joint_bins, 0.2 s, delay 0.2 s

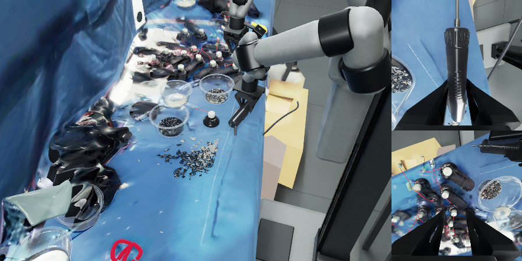R joints -60 68 -61 -87 -52 -65 -42, 388 -345 146, -1 -1 -100, 17 99 -1, 43. L joints -61 -16 -98 -76 39 63 -23, 287 -161 16, 0 0 -100, -97 25 0, 33. Camera 121 926 900, 23 -70 -68, -95 -32 0

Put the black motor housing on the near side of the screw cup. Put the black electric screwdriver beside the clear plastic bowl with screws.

128 128 128 128 128 128 128 124 128 128 128 128 128 128 128 158
